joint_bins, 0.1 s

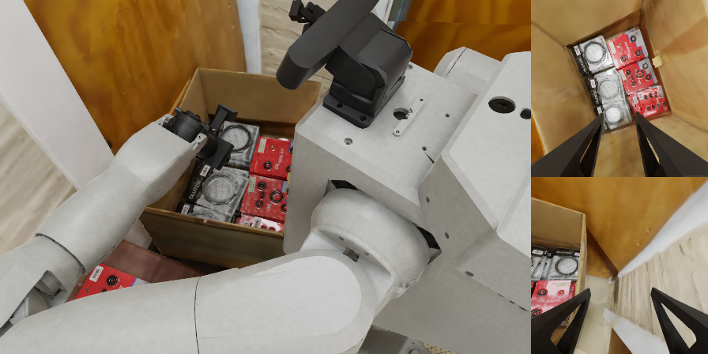R joints 2 -5 -33 130 55 -38 83, 469 -430 212, 78 3 -63, 33 -87 37, 89. L joints 83 44 -103 -122 66 54 10, 411 -22 152, 3 -40 -92, -100 -6 -1, 47. Camera -14 342 979, 31 -40 -86, -79 -61 0

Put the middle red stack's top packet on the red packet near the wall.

128 128 128 128 128 128 128 252 126 122 126 131 131 128 122 134
